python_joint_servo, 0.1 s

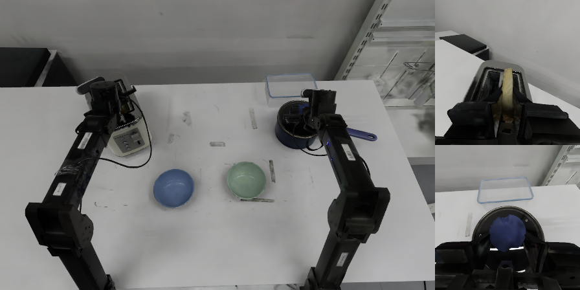R joints -3 115 102 -30 1 0, 557 -334 117, 70 -4 -71, -6 -100 0, 54. L joints -5 112 103 -19 -21 -25, 581 316 212, 84 30 -45, 42 -88 20, 14. Camera -1 -21 862, 51 -1 -86, -2 -100 0
right.servo_j([-0.058, 2.003, 1.773, -0.530, 0.012, -0.002])
right.gripper.move(0.054)
left.servo_j([-0.096, 1.955, 1.801, -0.338, -0.368, -0.431])
left.gripper.move(0.014)

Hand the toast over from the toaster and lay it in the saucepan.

right.servo_j([-0.057, 1.997, 1.775, -0.538, 0.018, -0.006])
right.gripper.move(0.030)
left.servo_j([-0.093, 1.953, 1.805, -0.343, -0.367, -0.430])
left.gripper.move(0.011)
